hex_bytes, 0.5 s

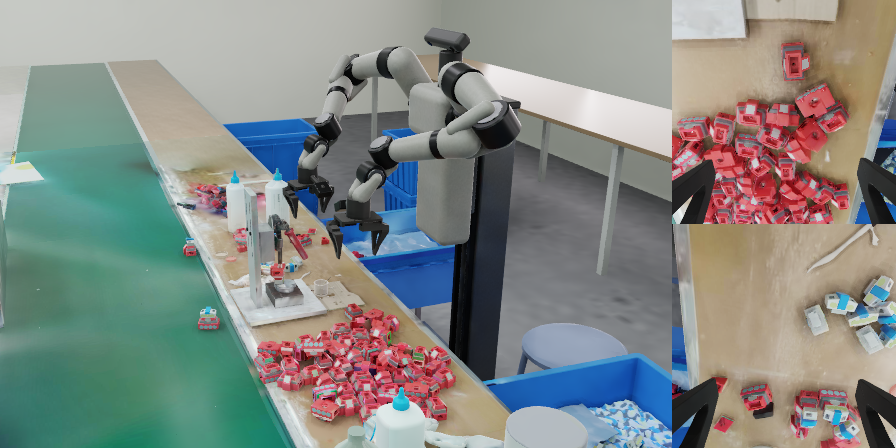R -77 686 1983, 2 100 2, -88 3 -47, 86. L 49 666 1629, -3 100 -3, 94 4 35, 90. Camera 853, 0 34 94, 100 0 0

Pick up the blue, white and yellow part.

8348D99318087CC3A433180080080080080080001E
